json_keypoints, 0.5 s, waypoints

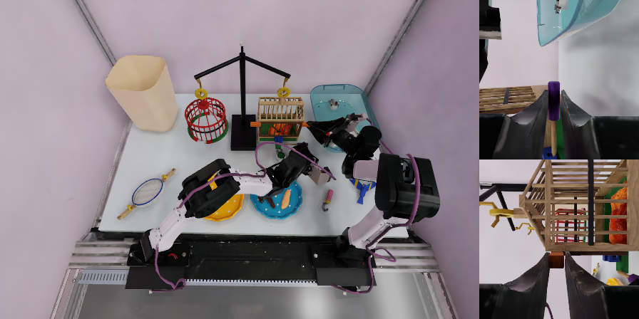R 404 -218 205, 78 63 2, 2 0 -100, 14. L 367 -209 119, 71 -67 -21, -27 2 -96, 11. Camera -123 9 849, 51 3 -86, 1 -100 -3
{"right": {"points": [310.9, -293.1, 202.3, 404.0, -217.9, 221.6, 404.8, -217.9, 187.7]}, "left": {"points": [281.3, -128.5, 144.8, 362.5, -208.5, 104.3, 370.9, -209.1, 134.4]}}

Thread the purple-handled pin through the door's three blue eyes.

{"right": {"points": [311.1, -293.1, 202.4, 404.3, -217.9, 214.7, 404.8, -217.9, 194.7]}, "left": {"points": [294.5, -127.4, 145.1, 378.1, -208.3, 114.0, 382.8, -208.4, 133.4]}}
